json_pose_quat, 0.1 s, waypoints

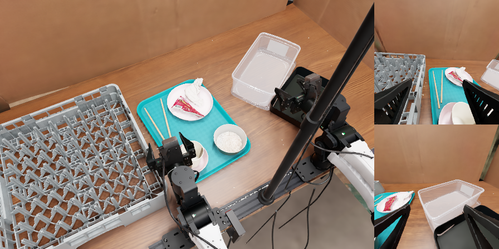R 246 -252 180, 100 2 -8, 1 -100 -3, 94. L 242 223 190, 99 -14 -6, -14 -99 10, 94. Camera -155 363 941, 47 -25 -84, -47 -88 0
{"right": {"position": [0.246, -0.252, 0.180], "rotation": [0.017, -0.736, 0.006, -0.677], "gripper": 0.094}, "left": {"position": [0.242, 0.223, 0.190], "rotation": [0.082, 0.729, -0.017, 0.680], "gripper": 0.094}}

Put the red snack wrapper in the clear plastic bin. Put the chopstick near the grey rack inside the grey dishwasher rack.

{"right": {"position": [0.251, -0.245, 0.180]}, "left": {"position": [0.247, 0.222, 0.189], "rotation": [0.080, 0.740, -0.015, 0.668], "gripper": 0.084}}
